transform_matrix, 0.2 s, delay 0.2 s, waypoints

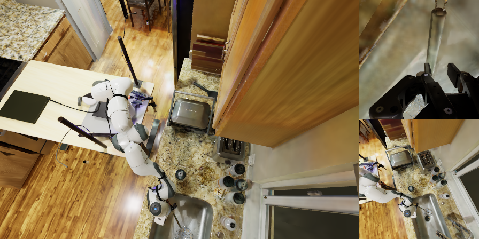R 499 -613 -93, 22 -3 -98, 76 63 16, 29. Camera 542 -507 1355, -9 39 -92, 98 22 0
matrix: -0.611 0.760 0.221 0.499 0.776 0.630 -0.026 -0.613 -0.159 0.155 -0.975 -0.093; gripper: 0.029

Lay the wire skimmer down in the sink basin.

matrix: -0.610 0.762 0.219 0.498 0.776 0.630 -0.029 -0.617 -0.160 0.152 -0.975 -0.048; gripper: 0.045
